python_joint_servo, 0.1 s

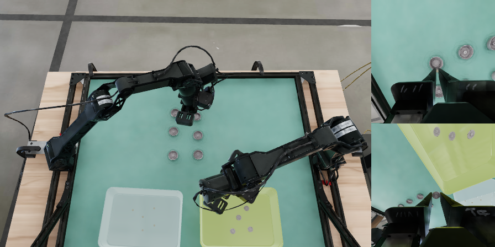R joints 19 108 92 -65 12 -129, -96 -84 122, 16 19 -97, -84 54 -3, 16. L joints 25 141 125 -68 7 40, 192 -4 46, -7 -16 -98, -96 27 2, 5. Camera -300 12 1017, 41 1 -91, 0 -100 -1
right.servo_j([0.338, 1.890, 1.600, -1.142, 0.211, -2.246])
right.gripper.move(0.016)
left.servo_j([0.436, 2.466, 2.190, -1.181, 0.129, 0.699])
left.gripper.move(0.005)

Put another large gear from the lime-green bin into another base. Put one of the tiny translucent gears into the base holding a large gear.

right.gripper.move(0.011)
left.servo_j([0.436, 2.466, 2.190, -1.181, 0.130, 0.699])
left.gripper.move(0.000)
